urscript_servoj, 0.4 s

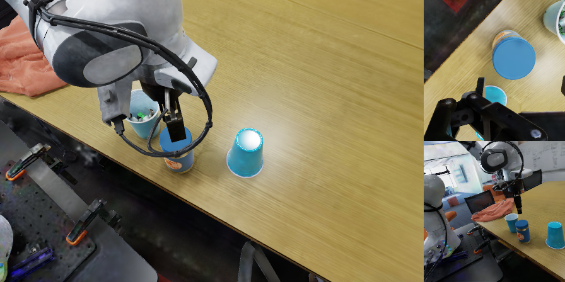R joints 54 -2 -74 -148 -4 148 16, 415 -145 210, -1 0 -100, 56 83 0, 87. Camera 212 -421 772, 34 29 -89, 64 -77 -1
servoj([0.9437, -0.0399, -1.2878, -2.5840, -0.0705, 2.5884, 0.2875])
rq_move(1)

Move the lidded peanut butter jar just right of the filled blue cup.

halt
